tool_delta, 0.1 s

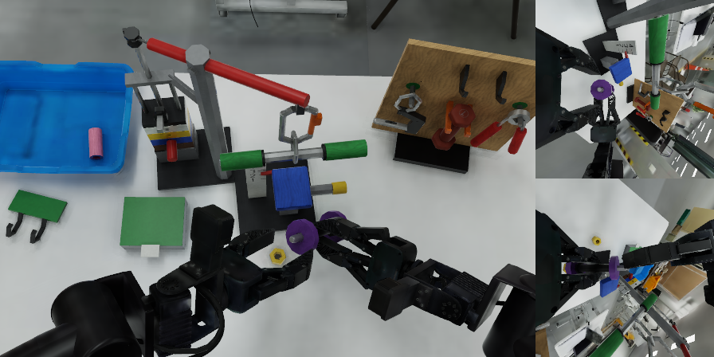R 89 869 212, -75 43 51, 21 -58 79, 19. L 38 822 178, 65 59 48, 75 -41 -52, 73. Camera 1012, 0 94 33, 100 0 0

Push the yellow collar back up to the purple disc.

R500500500500500500485 L467488491508489508478
